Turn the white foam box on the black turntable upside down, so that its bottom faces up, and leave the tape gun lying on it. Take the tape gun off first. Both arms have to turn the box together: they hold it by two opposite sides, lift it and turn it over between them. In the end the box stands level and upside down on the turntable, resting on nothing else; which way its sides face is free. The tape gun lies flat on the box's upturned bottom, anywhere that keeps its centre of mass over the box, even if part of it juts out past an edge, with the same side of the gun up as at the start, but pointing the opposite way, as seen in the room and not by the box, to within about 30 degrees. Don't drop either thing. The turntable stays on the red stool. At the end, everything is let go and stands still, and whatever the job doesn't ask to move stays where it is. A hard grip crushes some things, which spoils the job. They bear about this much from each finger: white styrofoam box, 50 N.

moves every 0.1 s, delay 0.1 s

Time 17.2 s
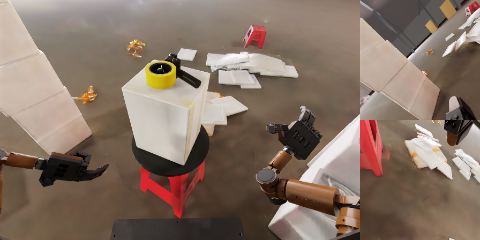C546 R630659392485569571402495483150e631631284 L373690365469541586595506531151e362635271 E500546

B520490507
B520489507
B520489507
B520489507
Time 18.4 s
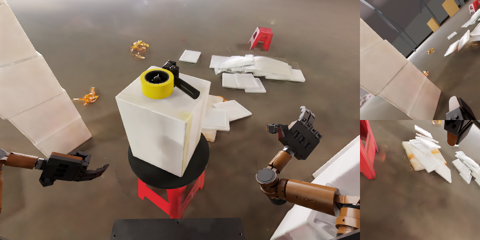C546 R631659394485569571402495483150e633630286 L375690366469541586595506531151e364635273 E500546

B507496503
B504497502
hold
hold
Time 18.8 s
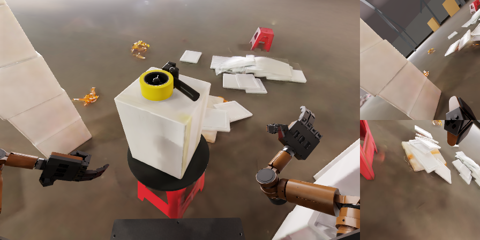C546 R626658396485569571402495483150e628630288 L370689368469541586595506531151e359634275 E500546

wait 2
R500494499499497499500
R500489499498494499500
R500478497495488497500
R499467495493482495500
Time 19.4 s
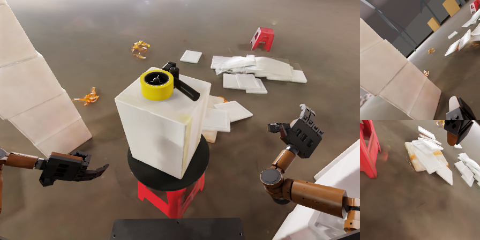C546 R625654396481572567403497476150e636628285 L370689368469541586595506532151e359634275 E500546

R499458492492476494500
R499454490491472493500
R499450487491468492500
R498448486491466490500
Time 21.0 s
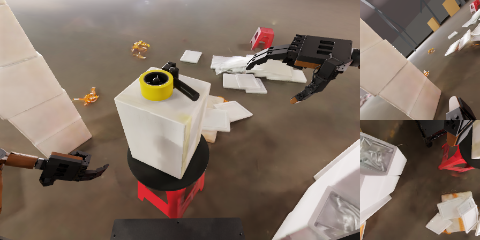C546 R585582376492599494538497408150e680510303 L370689368469541586595506531151e359634275 E500546

R438476498499487492500
R438478497499490493500
R437481496500492494500
R436482495500493494500
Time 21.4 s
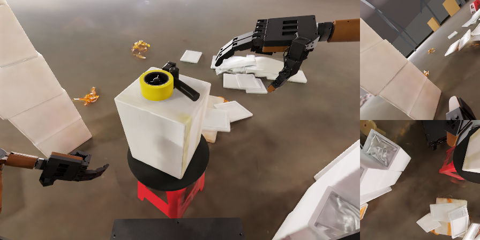C546 R558572375504600491553490416150e654495313 L370689368469541586595506531151e359634275 E500546

R437484495499494495500
R436485495500494495500
R436487495499495495500
R435488495499496495500
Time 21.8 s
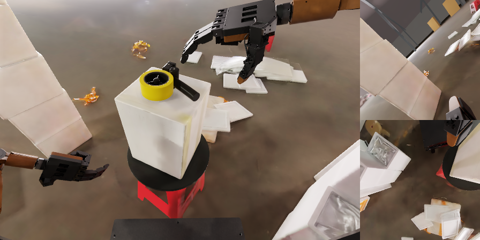C546 R531564373512599490559485421150e626488314 L370689368469541586595506531151e359634275 E500546

R435489495500497496500
R436491495500497496500
R437495496500498496500
R437499498500498497500
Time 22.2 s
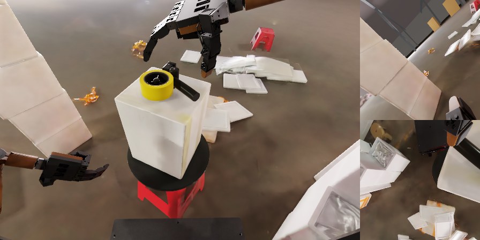C546 R503559370518598488561480423150e599491312 L370689368469541586595506531151e359634275 E500546

R454504500
R471508503501499498500
R487505502
R497502500
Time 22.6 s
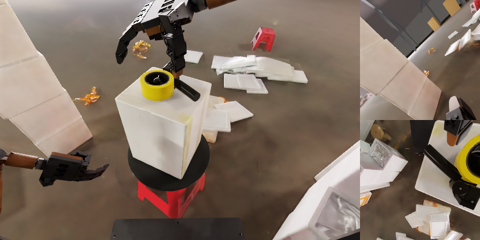C546 R486561370521597488561478424150e581499311 L369689368469541586595506531151e359634275 E500546

hold
hold
R504509500
R507518499
R506525498499500501500
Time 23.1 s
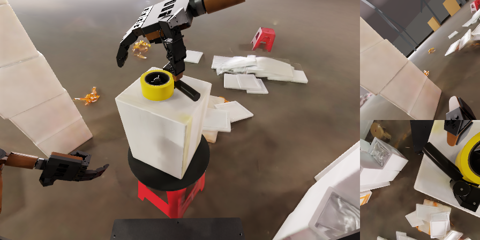C546 R487564370521597489561478424150e581500312 L370689368469541586595506531151e359634275 E500546

R504530498
R502522498
R501513499
R499506501499500500460
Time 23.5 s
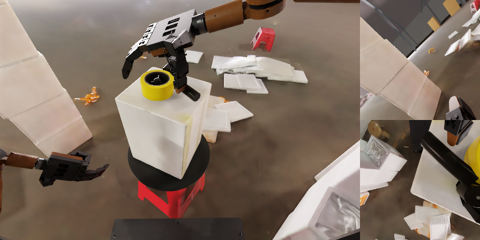C546 R488574370520597489562478424150e584500315 L370689368469541586595506531151e359634275 E500546

R498501501499500500460
R497500502500500500475
R497500502500500500477
R498500501
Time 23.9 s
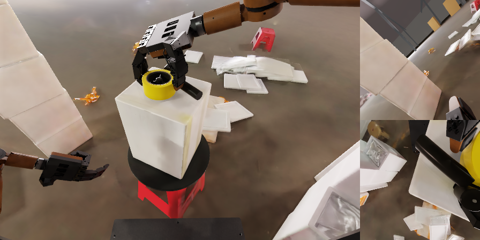C546 R487575370520597488562478424090e583502315 L370689368469541586595506531151e359634275 E500546

R498500500
R499494500
R500488500
R500478501
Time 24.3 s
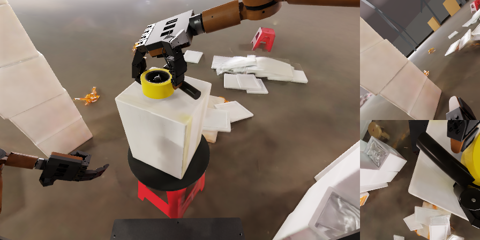C546 R487573370520597487562477425089e582502315 L370689368469541586595506531151e359634275 E500546

R500470501
R500474501
R500480501
R500490500
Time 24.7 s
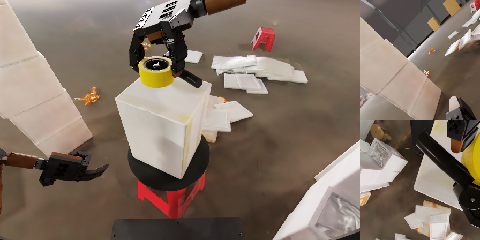C546 R487563370520597487562477425089e581500312 L370689368469541586595506531151e359634275 E500546

R500497500
hold
hold
R509496499500502500500
R518492498500504500500
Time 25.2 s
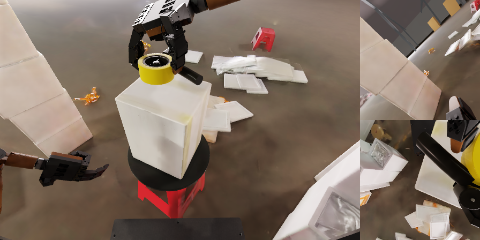C546 R487561370520597488561477424089e583499310 L370689368469541586595506531151e359634275 E500546

R539491500500510500500
R557494501500514500500
R563499502500515500500
R564504504500515500500
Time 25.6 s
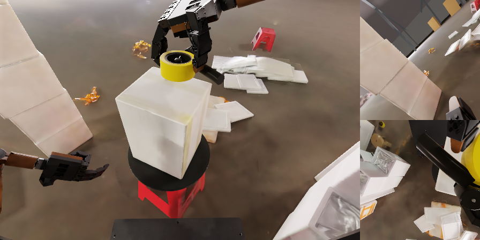C546 R506559371519597485548478415089e596488304 L370689368469541586595506531151e359634275 E500546

R564510505500512500500
R563514505500510500500
R560519504499508501500
R558523503499505501500
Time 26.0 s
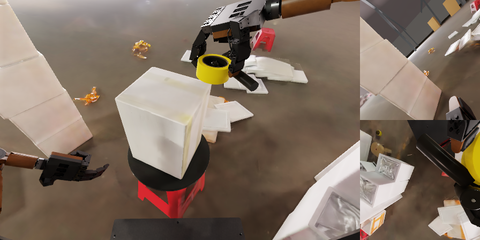C546 R534565374517597483533478408089e616481300 L370689368469541586595506531151e359634275 E500546

R555530501499501501500
R552536499499497501500
R546543496498494501500
R541549494499492501500
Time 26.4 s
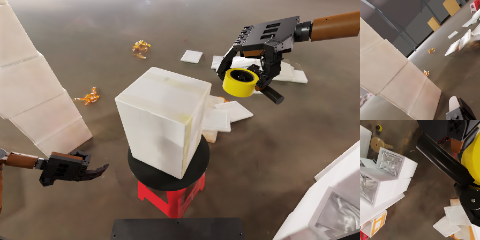C546 R557579374517597484535479409089e638486308 L370689368469541586595506531151e359634275 E500546

R535553489499491501500
R530556485498490501500
R524558481498489500500
R520559478499489500500
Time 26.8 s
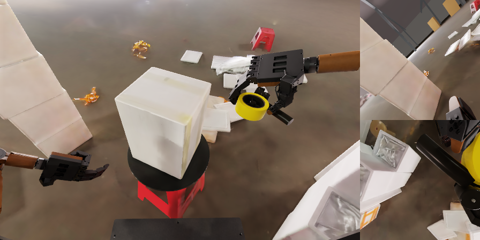C546 R571602370519597487550479416089e650499320 L370689368469541586595506531151e359634275 E500546

R515559474499491500500
R512559471498492500500
R508557467498493500500
R507556465499494500500
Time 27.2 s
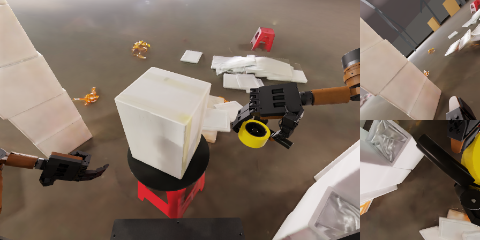C546 R577627359521597490561479424089e650513332 L370689368469541586595506531151e359634275 E500546

R504555462498495500500
R502554460498496499500
R499552458
R498551456
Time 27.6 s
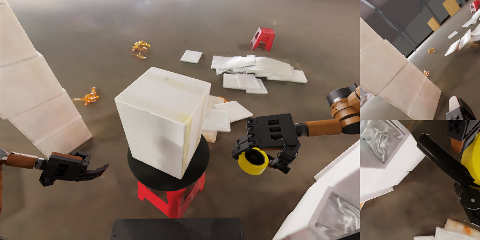C546 R578650343522597492567479429089e646532343 L370689368469541586595506531151e359634275 E500546

R495549453
R493547451498502500500
R490543448498506500500
R487540445498509500500
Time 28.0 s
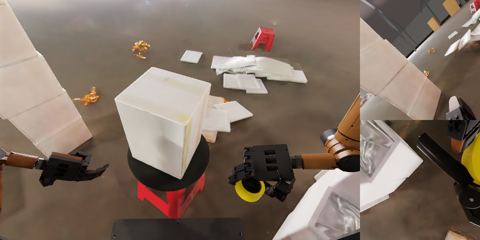C546 R576670325522597491565479427089e640559347 L370689368469541586595506531151e359634275 E500546

R481531442498516500500
R476524440498521501500
R473513440497528501500
R470503443497535501500
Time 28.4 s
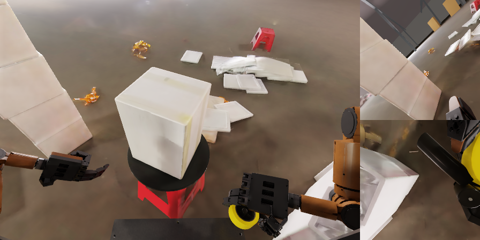C546 R567682303518598487543481412089e633595336 L370689368469541586595506531151e359634275 E500546

R470496450496537501500
R470492459497536501500
R474498475498529501500
R479505489499522501500e485522444
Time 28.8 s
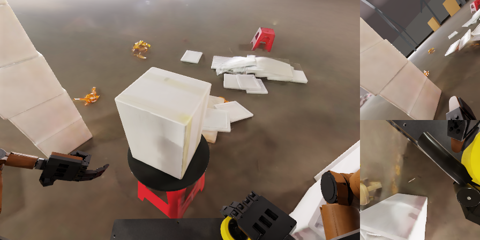C546 R556681285507597478492479403089e621628304 L370689368469541586595506531151e359634275 E500546

R489518498500512500500e503512465
R498530500499504500500
R501524501
R501514501
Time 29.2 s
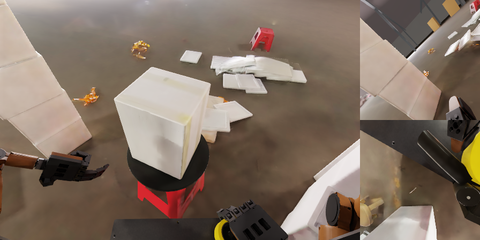C546 R551689284503597476478478405089e619633290 L370689368469541586595506531151e359634275 E500546

R500506500500500500540
R501501500500500500540e508502492
R500500500500500500537e507502493
R501501500500501499524
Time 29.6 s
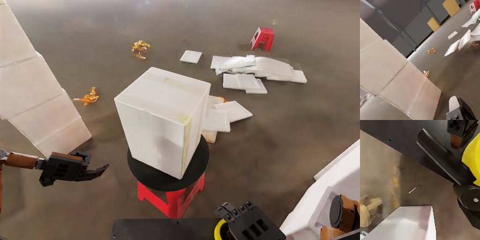C546 R552692284503597477478478405134e621633289 L370689368469541586595506531151e359634275 E500546

R500500500500500500508
hold
hold
hold
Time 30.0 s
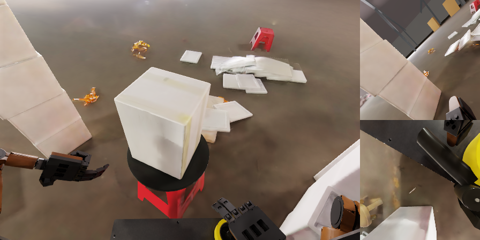C546 R552692284503597476478478405150e621634289 L370689368469541586595506531151e359634275 E500546

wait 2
R500489499 L503497501500499498500
R500479498 L506494502499498496500
R502463493500498502500 L512488505498495491500
R503451488500497505500 L517482508497493487500
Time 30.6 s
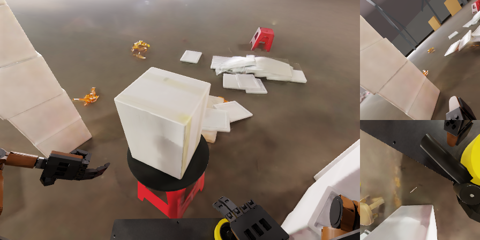C546 R552685283503597477479478405150e622633290 L372687369469543584594502534151e360634276 E500546

R509461490498489514500e533494517 L521476511494492484500e505499510
R515473494498481522500e559483539 L523472513492491482500e504498513
R526480503498478523500 L523470514490493484500
R527481509498477523500 L522468515487494485500
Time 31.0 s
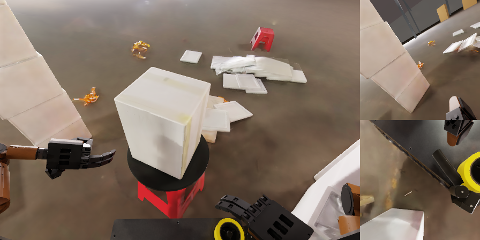C546 R556669279483594472505472404150e635627301 L381677373471560575587484547151e363633282 E500546

R529478519495479519500 L521465515485496486500
R527474525491480515500 L520465515485497487500e495489533
R518470537491483511500 L519465516484497488500e491486532
R509468546492485509500 L519467513482498488500
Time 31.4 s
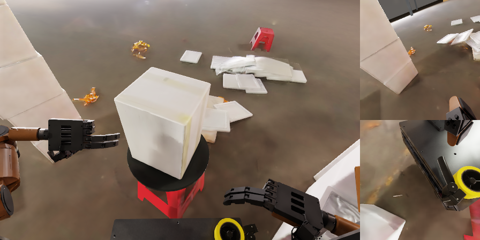C546 R566658287468581452542467416150e651600329 L389663379482581555579479557151e364630296 E500546

R501465552491489508500 L520467514483499487500
R498464556490493505500 L520468513483499487500
R495464556489495504500 L521469511482498488500
R493465555488495503500e495440509 L523469510482498488500e503482525
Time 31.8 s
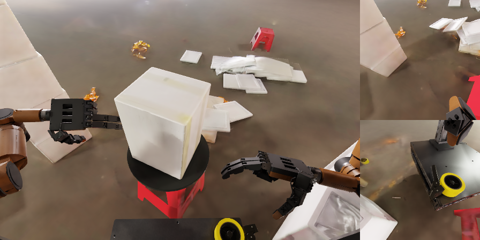C546 R566643307468566432558457431150e655567343 L398650383498596529573482565151e365622310 E500546

R488467553488495502500e488451507 L523475506486499490500e504488516
R483470551488496502500 L522482502489500492500
R482480537493498501500 L517489500493500495500
R483490522498498500500 L511494499497500498500
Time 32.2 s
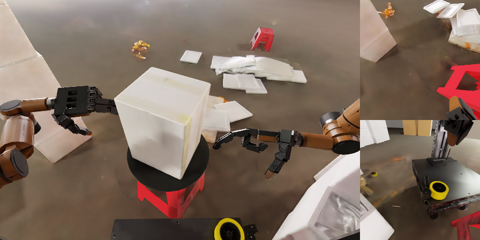C546 R560630328471550419563446444150e651549345 L407641385512599509570485570151e368617317 E500546

R491495509 L505498499
R498499502
hold
hold
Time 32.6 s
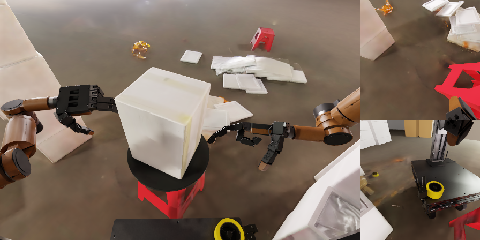C546 R556628332472549418564446446150e649547346 L409640385513599507570486570151e370618317 E500546

hold
R492499506 L510498496
R483498512 L519496491
R478497514500501501500 L524497488
R475498515 L526498487
R479499512 L522498489
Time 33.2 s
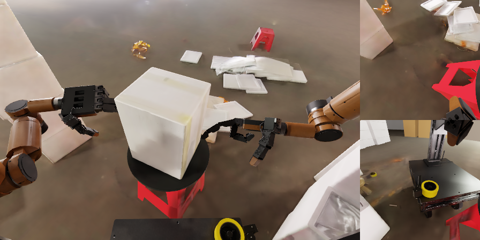C546 R549628337471549418564446445150e645547347 L417638381513599508570486570151e375620314 E500546

R483499508 L517499492501500499500
R488499506 L512500494
R492499504 L509500495
R496495508500498500500e493495501 L503496494
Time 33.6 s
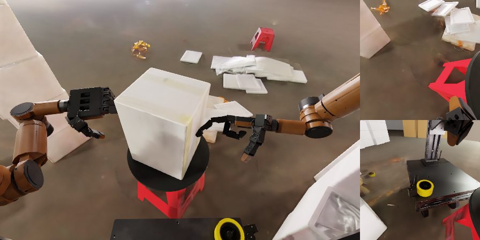C546 R543627340471549418564446445148e641547348 L424638379513599509570484570151e380622310 E500546

R503491510500497500500 L498492492
R507485518501495500500 L496485488
R509480524501493500500 L496480483
R508477529501491500500 L498478480500499500500
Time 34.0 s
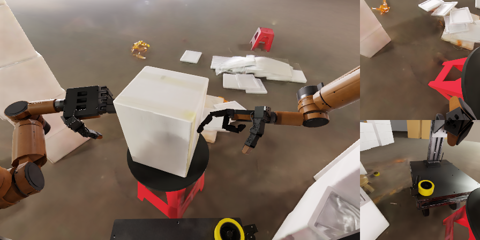C546 R545623345476548416567445450147e639544349 L423633374513599508570485570149e382623309 E500546

R508476532501491500500 L499478478
R505480531502491500500 L500481480
R504484528502492500500 L500484482e496506490
R502492520501494500500 L500491487e492507489
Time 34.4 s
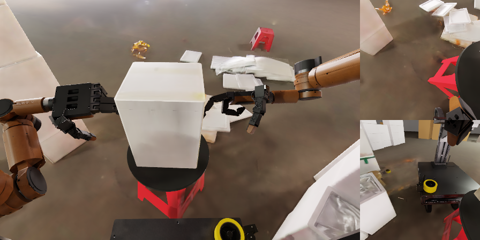C546 R548613358488548413573446459147e632541349 L423624365514599508569485571148e383625305 E500546

R500497514501496500500 L499498491
R499500506 L500499495
hold
hold
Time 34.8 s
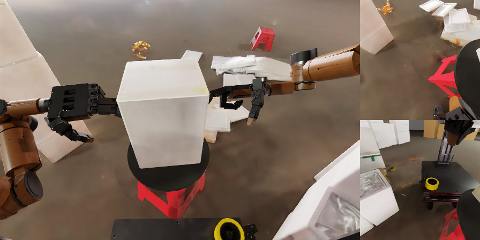C546 R548612363492549413575446462147e628543350 L423623362513599508569485571148e382626303 E500546

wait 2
R500500500502500500500 L500500501502499500500
R500501500504500501500 L500501502505499500500
R499503501510500501500 L500502503510500501500
R499505501515500501500 L500502505514500501500
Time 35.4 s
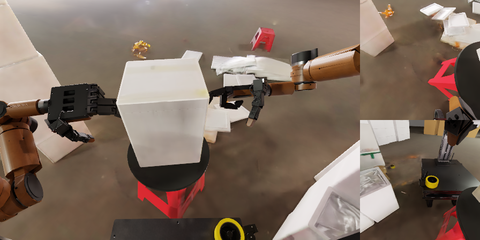C546 R548613363492555417576449459147e629542350 L423623363513598515569481570148e382627301 E500546

R500506501519500501500 L499502507520500501500
R500509502524500501500 L499502509525500501500e495509480
R500509505529500502500 L500501511529500501500e495509476
R500510506532501502500 L500501511532500502500
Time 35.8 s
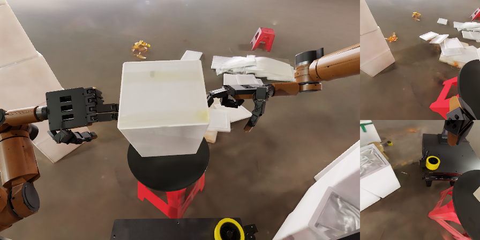C546 R548617364491580441577468445147e633538348 L422623368510587548569459559148e382630295 E500546

R499509507533501502500 L500499511532500501500
R499508508533500502500 L500498511532500501500
R499508510532500502500e506497498 L500496510533500502500
R499507510532500502500e503501499 L500495510533500502500
